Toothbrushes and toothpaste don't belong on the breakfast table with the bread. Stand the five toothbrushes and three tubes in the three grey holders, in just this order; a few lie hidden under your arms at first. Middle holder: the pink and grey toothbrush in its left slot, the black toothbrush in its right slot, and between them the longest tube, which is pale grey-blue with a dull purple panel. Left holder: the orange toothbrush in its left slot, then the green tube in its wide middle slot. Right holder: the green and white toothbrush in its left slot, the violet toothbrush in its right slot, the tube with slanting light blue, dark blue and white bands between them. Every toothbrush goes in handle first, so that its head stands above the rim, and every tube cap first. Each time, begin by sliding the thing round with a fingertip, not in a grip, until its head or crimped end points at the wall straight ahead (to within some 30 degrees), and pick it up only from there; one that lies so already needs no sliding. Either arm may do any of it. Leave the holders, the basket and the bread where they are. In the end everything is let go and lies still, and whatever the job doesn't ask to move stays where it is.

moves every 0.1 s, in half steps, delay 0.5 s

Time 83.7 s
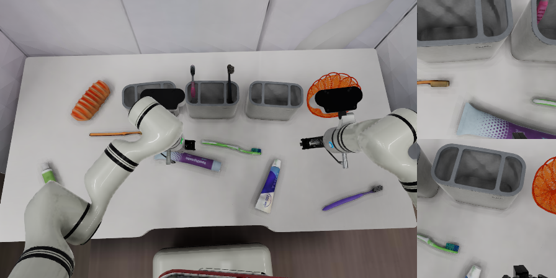C573 R565692303494597522599503513000e597624242 L482703302507599511600493500000e442628253

R515504489490504499500 L533508508
R511504491492504499500 L527506508502502498500
R510502493494504498500 L528506500
R508502493494502498500 L522506500
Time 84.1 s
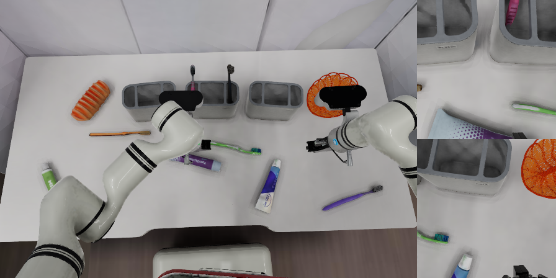C573 R570694299498599512600502507000e597623245 L491707303508599514600492500000e448627254

R506502494 L518504501e501486512
R506502496496502500500 L516504501502500498500e497484514
R508502493 L510500505
R506502496496502500500 L508500505
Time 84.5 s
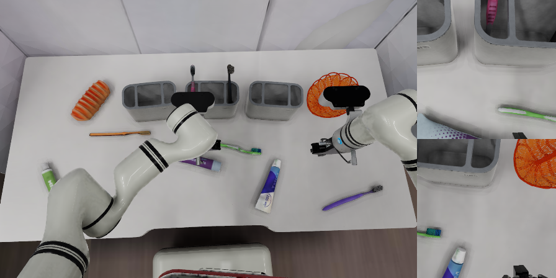C573 R573695297499600506600501504000e596622246 L497708304509598515600491499000e451624256

R506502496496502500500e492504505 L512502503
L512504499
L510500497e499490508
L504500498e495490508
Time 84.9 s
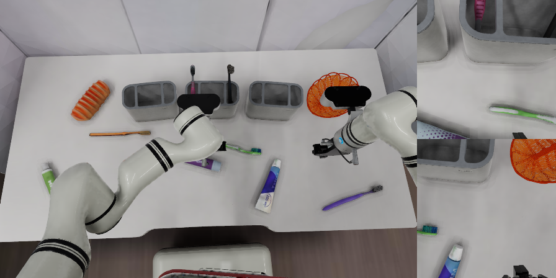C573 R574695296499600503600501503000e596621247 L500710304509598515600491499000e452622257

L500496504
L500498504
hold
hold
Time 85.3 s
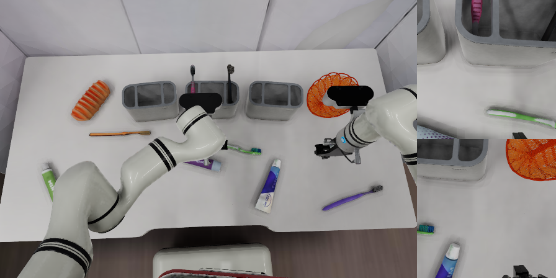C573 R575696296499600501600501502000e596621247 L502710304509598516600491499000e453622258

hold
L500516500
L500530500
L499530490
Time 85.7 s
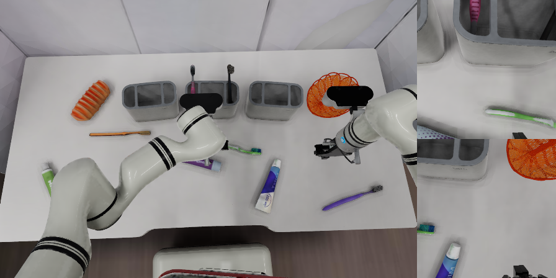C573 R575696295499600501600501502000e595621247 L502710305510598516600490499000e453621259

L501524484496500502500
L496514474492500505500e509490507
L498504468490500505500e507484510
L493498466488500507500
L487500461489500509500
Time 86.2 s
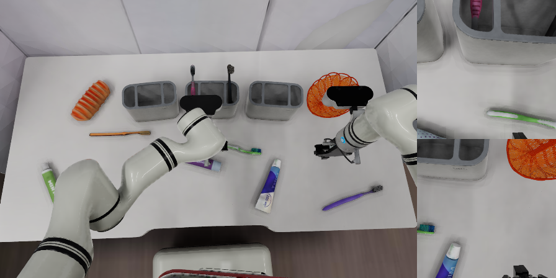C573 R575696295499600501600501502000e595621247 L502713305510598516600490499000e454621258

L486502449487500507500
L484504443485500507500
L471504442488500507500
L469502442494500504500
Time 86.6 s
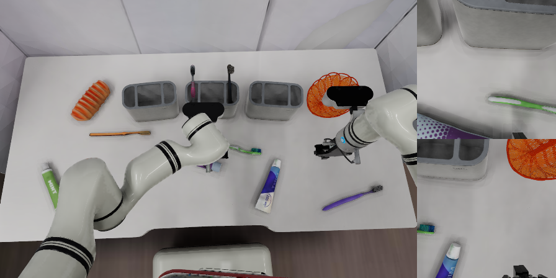C573 R575696295499600501600501502000e595621247 L501716298505599509600495500000e455620258

L458504449e436510499
L450504456e432506499
L447500462
L443500466
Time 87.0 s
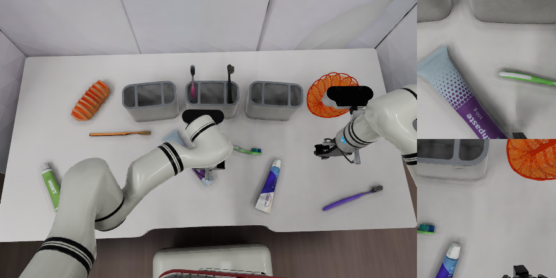C573 R575696295499600501600501502000e595621247 L498716289501600502600499500000e454621258

L440502471
L440502475
L442502480
L447502484
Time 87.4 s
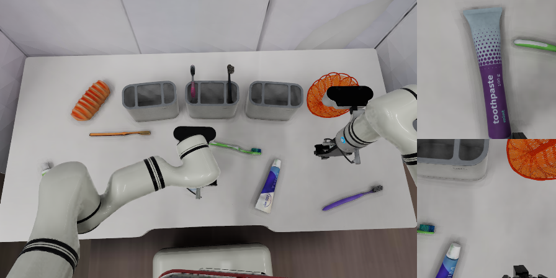C573 R575696295499600501600501502000e595621247 L491716277500600500600500499000e442623257

L461494495
L474486504
L489466533498500500540
L494452557494500500540
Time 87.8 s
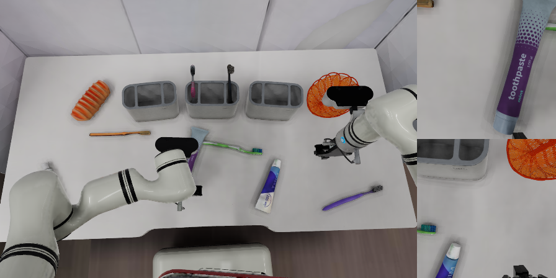C573 R575696295499600501600501502000e595621247 L481716272500600500600500499000e433625254

L496442575494498500540
L496438573490498501528
L495460544494500500515
L499486514498500500506
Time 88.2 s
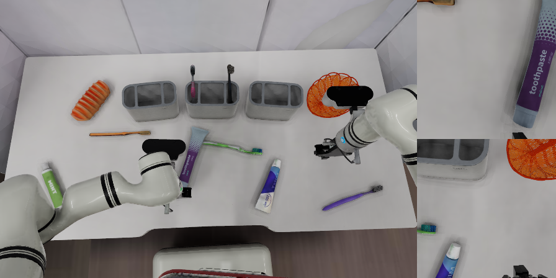C573 R575696295499600501600501502000e595621247 L475713272500600498600500499009e428622254

L498500496
hold
hold
hold
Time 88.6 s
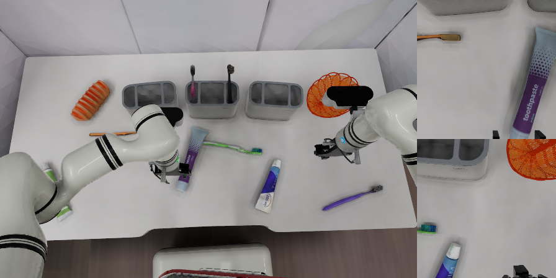C573 R575696295499600501600501502000e595621247 L475703286500600494600500500055e431616261

L492512501504500500460
L486522501508500499460
L486518501504498502460
L490516503504498500475
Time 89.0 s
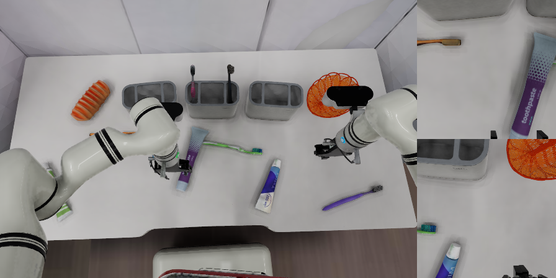C573 R575696295499600501600501502000e595621247 L475703285500600493600500500056e431615261

L494516502504500500489
L492516497
L494514500502500500500
L496514498
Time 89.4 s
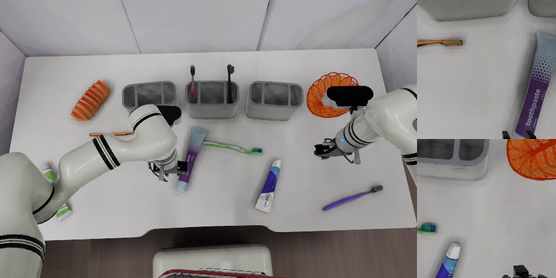C573 R575696295499600501600501502000e595621247 L473705285500600496600500500011e429616260

L498512498504500500500
L498512498
L498512498
L498506500
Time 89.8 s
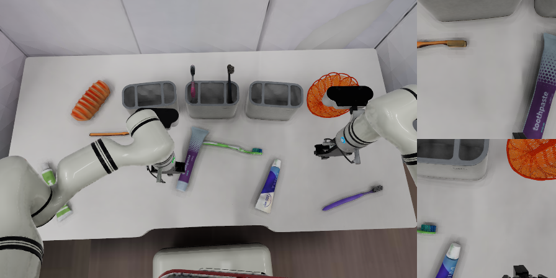C573 R575696295499600501600501502000e595621247 L472708286500600498600500499000e428617259

hold
hold
hold
hold
